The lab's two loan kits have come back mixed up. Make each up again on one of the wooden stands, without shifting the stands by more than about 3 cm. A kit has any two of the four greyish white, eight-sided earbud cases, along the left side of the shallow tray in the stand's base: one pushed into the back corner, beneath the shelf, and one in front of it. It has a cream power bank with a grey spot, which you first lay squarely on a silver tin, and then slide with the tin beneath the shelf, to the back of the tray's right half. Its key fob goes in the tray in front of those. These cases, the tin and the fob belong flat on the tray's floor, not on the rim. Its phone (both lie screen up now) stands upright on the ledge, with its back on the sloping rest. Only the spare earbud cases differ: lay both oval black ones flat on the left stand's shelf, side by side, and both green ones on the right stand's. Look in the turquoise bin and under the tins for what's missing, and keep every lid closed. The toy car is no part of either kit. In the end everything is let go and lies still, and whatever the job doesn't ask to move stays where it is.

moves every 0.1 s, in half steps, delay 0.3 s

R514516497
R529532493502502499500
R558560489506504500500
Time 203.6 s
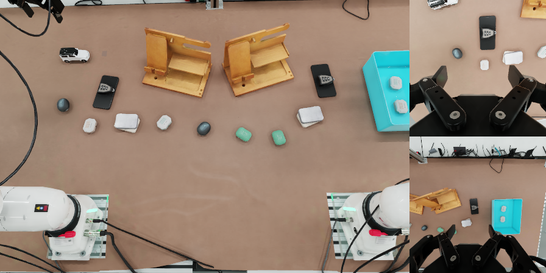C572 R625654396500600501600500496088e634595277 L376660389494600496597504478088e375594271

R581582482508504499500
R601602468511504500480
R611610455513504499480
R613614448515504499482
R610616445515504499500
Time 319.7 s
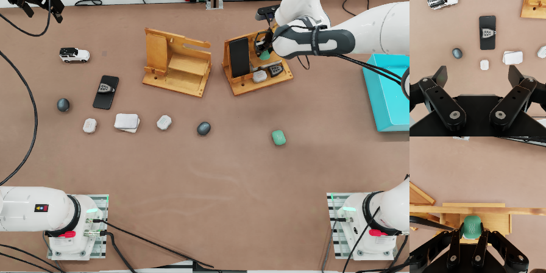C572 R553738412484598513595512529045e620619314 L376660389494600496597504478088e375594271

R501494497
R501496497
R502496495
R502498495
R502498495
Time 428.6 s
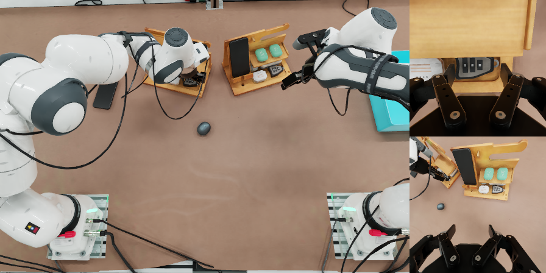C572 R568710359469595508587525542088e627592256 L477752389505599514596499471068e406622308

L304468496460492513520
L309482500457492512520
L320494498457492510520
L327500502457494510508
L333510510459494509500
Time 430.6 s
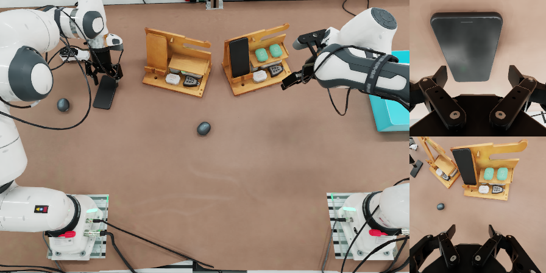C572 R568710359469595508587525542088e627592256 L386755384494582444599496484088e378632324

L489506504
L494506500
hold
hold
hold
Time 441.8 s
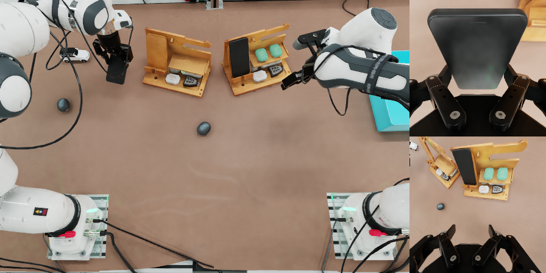C572 R568710359469595508587525542088e627592256 L407732398494599484597502475078e382611306

L620468534571502479490
L594492539556500483490
L570512544540500487490
L541524546522500491490
L523532549515498494490
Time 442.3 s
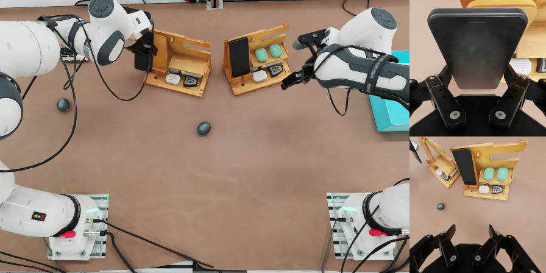C572 R568710359469595508587525542088e627592256 L434726407508595531596501472078e387605296

L513518540509498495490
L510504531509498495490
L507490519507498495490
L507482512507498495490
L505480509507498495490
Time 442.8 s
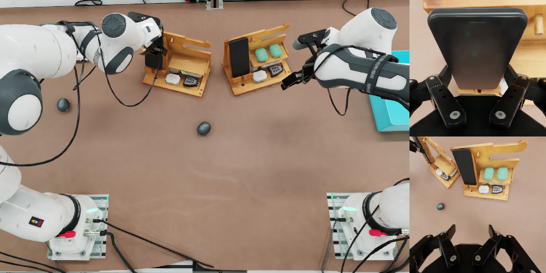C572 R568710359469595508587525542088e627592256 L441732412511591541596502471078e392609300

L505482507507498495490
L503484503505498496490
L500490500
L499492496
L496494495
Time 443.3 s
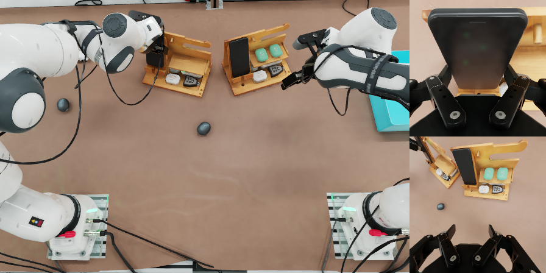C572 R568710359469595508587525542088e627592256 L442731415512590543596501471078e392610302

L496496495
L496496495
L495498493
L495500493
L495502493
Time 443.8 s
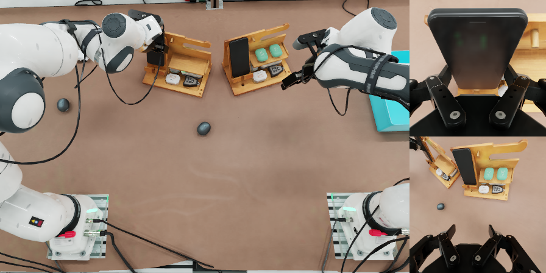C572 R568710359469595508587525542088e627592256 L442730415512589544596501472078e392610302

L498502494
L499500498
hold
hold
hold
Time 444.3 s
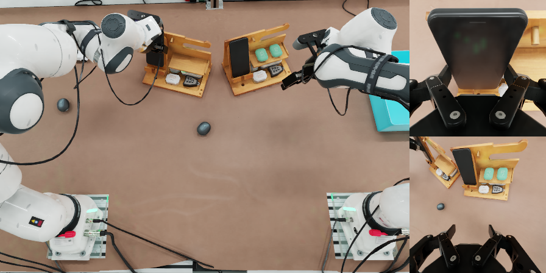C572 R568710359469595508587525542088e627592256 L442730414512589544596501472078e392609301

hold
L502508499
L502516499
L502524499497498499490
L502530499
L503534503
L505536507
L505532509
L506526511
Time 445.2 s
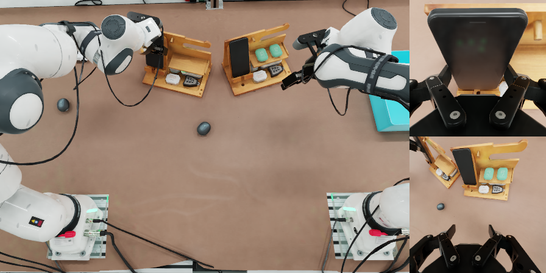C572 R568710359469595508587525542088e627592256 L441732413512590543596501472078e392609301

L506518511
L507514512
L509512512
L509512512
L508510510502500499514
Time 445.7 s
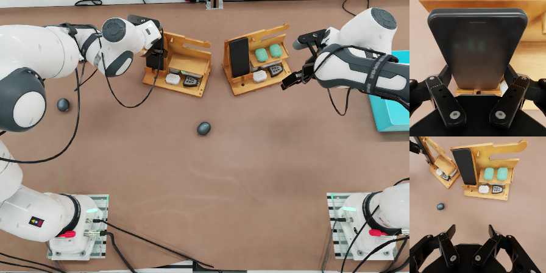C572 R568710359469595508587525542088e627592256 L441735413512590542596500473078e392610302

L506508511502500499510
L506506511500500500510
L505504507500500500509
L501504502
L499506496
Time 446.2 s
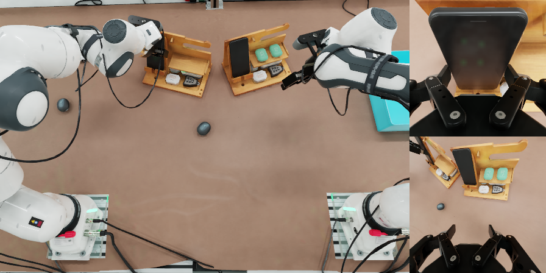C572 R568710359469595508587525542088e627592256 L441736413513589543596500473079e392611303

L496506495
L497504497
L497502497
hold
hold
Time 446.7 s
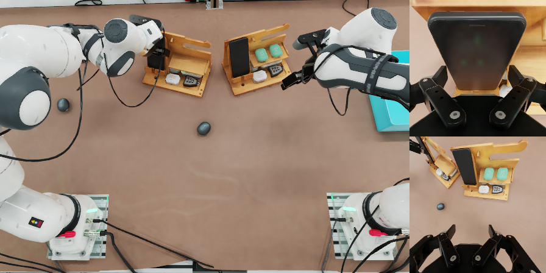C572 R568710359469595508587525542088e627592256 L442736415513589544596500472088e393612304

L494490483
L490480468
L482460441
L474438414
L494430376496506501500
L514430347493512503500
L550452329487518505500
L577474325484522508500
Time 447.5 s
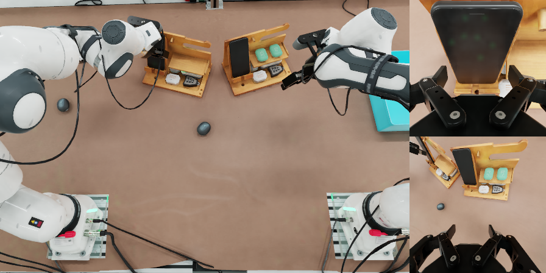C572 R568710359469595508587525542088e627592256 L441733410513589543596499472088e392609300

L592496330482526509484
L599512338481526507484
L598526347481524507485
L594534353481524507500
L592542358481524507500
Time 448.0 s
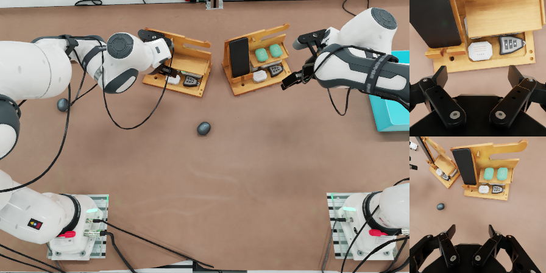C572 R568710359469595508587525542088e627592256 L454727384514593535592501460081e391600286

L591552363483522506500
L593564366483522506500
L594574370482522509500
L585578386484520508500
L578576408488518507500
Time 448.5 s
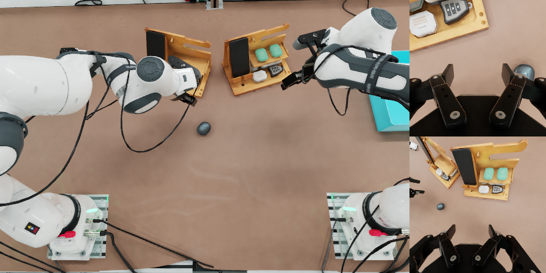C572 R568710359469595508587525542088e627592256 L473734358514596524584502445072e396600283

L558568444491512505500
L537560469495508504500
L518538491
L508520503
L505504507
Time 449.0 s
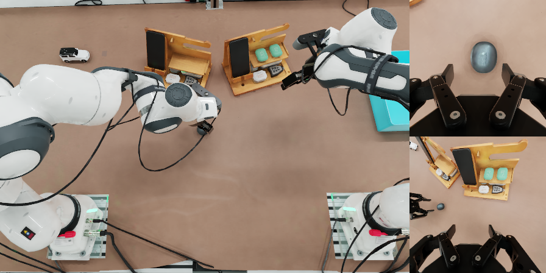C572 R568710359469595508587525542088e627592256 L487748337511598514577500436072e405605286

L506496504
L506496500
L504496499
L504498499
L504498499
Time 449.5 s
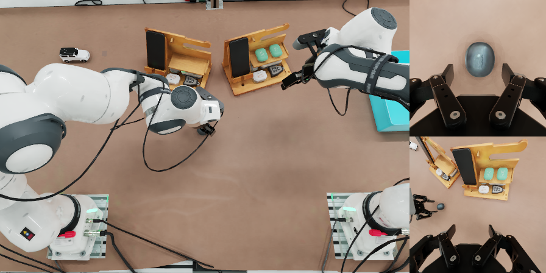C572 R568710359469595508587525542088e627592256 L489752337510599513576500436072e408608289

hold
hold
hold
hold
hold
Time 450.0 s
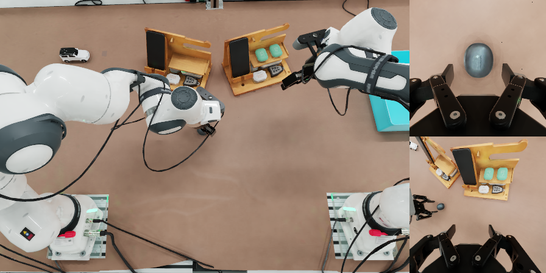C572 R568710359469595508587525542088e627592256 L489752337511599513576500435072e408608289

L498512501500502500500
L499524503
L501538504500506500500
L503550503498508501500
L505552502497508499500
L508548505497506499500
L507534506
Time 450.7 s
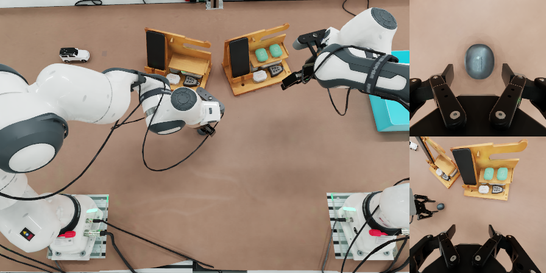C572 R568710359469595508587525542088e627592256 L489754337511598514575501434072e409609289

L507520506
L507510506
L506504504
L503504503
L501504504
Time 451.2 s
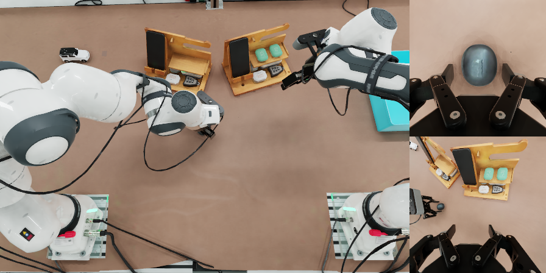C572 R568710359469595508587525542088e627592256 L489760337512599512574500432072e411612293

L501506502
L501504502
L501504502501504502460
L501502502500502500460
L500502500500502500460
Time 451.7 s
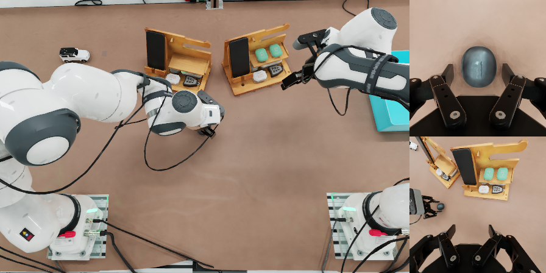C572 R568710359469595508587525542088e627592256 L490760338512599512573500432072e412612293

L500500500500500500460
L499500498500500500460
L499500498500500500460
L499500498500500500460
hold
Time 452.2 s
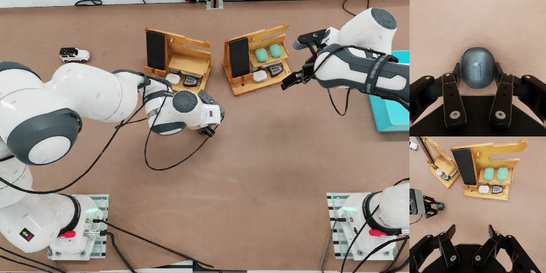C572 R568710359469595508587525542088e627592256 L490761338512599512572500431050e412613293

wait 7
L499480498
L497460499
L490426514501496502490
L482394531501492502490
L461382571501482504490
L443384603502474506490
L432400624503470507490
L432416631500468506490
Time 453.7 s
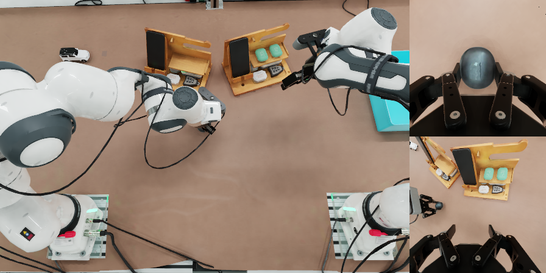C572 R568710359469595508587525542088e627592256 L490754341512598514573501432050e409611292

L437434633498466507490
L440446636498466505490
L443460637498464505490
L449474641498464505490
L455492641496464506490
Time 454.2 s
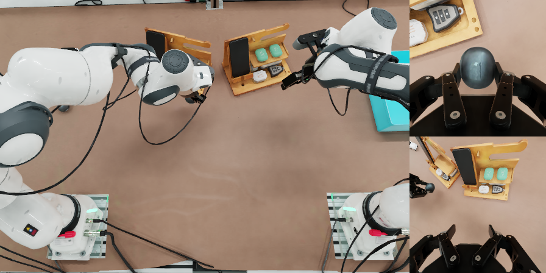C572 R568710359469595508587525542088e627592256 L479739364505598520583507445050e402606290

L462504641495462504490
L482522627494468502490
L498536614494476500490
L513540585493482498490
L522540562494488496490
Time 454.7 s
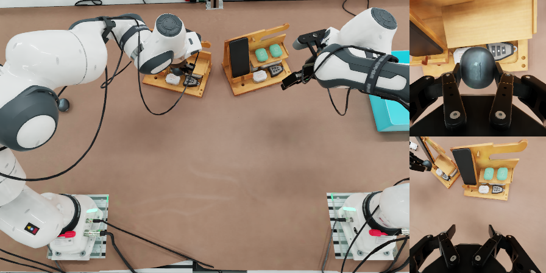C572 R568710359469595508587525542088e627592256 L465732393494597523592514464050e402611298

L520524535494490496490
L515510516494492496490
L508496505494492496490
L504490500494492496490
L503488497492492497490
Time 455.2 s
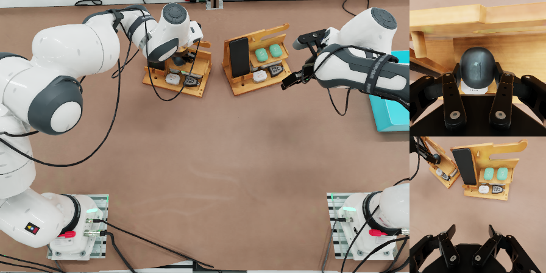C572 R568710359469595508587525542088e627592256 L465739407492597523594515469050e406621307

L502490495492492497490
L502492495495494498490
L503496497
L502500495
L502502495
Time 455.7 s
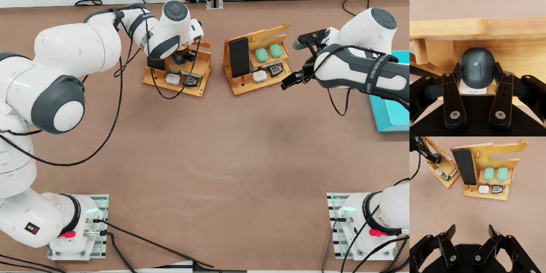C572 R568710359469595508587525542088e627592256 L466739408492597522595514471050e407622308

hold
hold
hold
hold
hold
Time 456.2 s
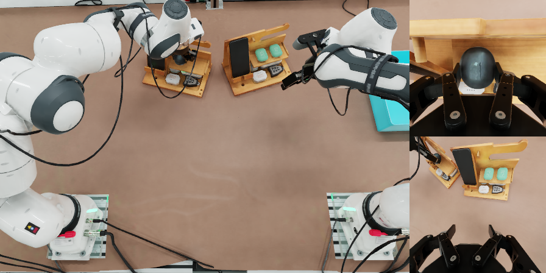C572 R568710359469595508587525542088e627592256 L467739408492598520595513472050e406622308

hold
L501510504
L500518506497500499490
L502526510
L505528513
L507522512
L509512512
L508504510
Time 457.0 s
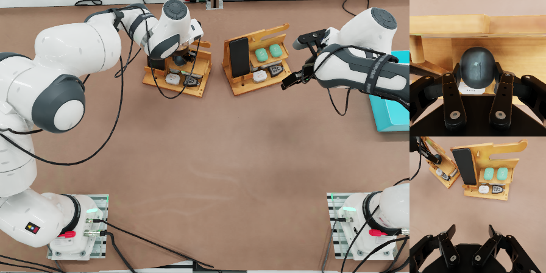C572 R568710359469595508587525542088e627592256 L466741408492598519595513473050e406623309

L508500510
L507500508
L507500508
L507502506501502497514
L504502505501502497507
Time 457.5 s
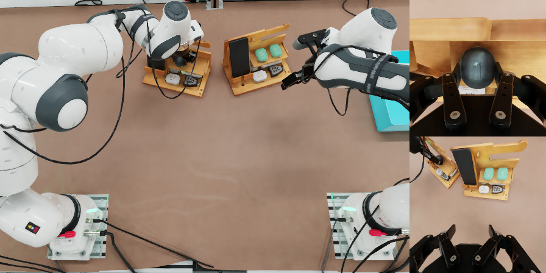C572 R568710359469595508587525542088e627592256 L466743408492598519595513473050e407625310

L503502503501502497507
L501502504499502498505
hold
hold
hold
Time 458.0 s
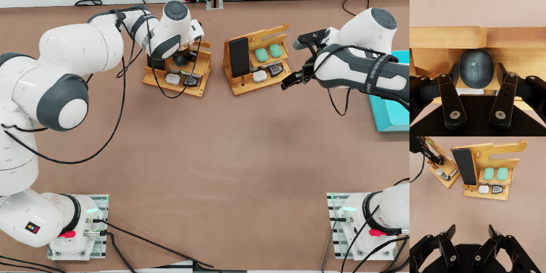C572 R568710359469595508587525542088e627592256 L467743409493598519595512472057e407625311

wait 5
L496484491
L492468479
L483452451
L472436421
L428436395498496501500
